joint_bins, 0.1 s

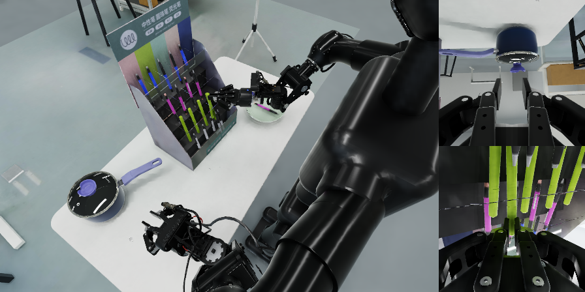R joints 61 -21 -17 78 -100 -40 -30, 514 -75 206, 87 48 -7, -48 88 4, 9. L joints -95 77 64 -118 84 38 29, 365 413 209, 87 8 -49, -7 100 4, 30. Camera 103 451 860, 32 -45 -84, -82 -58 0

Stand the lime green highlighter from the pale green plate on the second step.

128 128 128 128 128 128 127 68 128 128 128 128 128 128 128 88
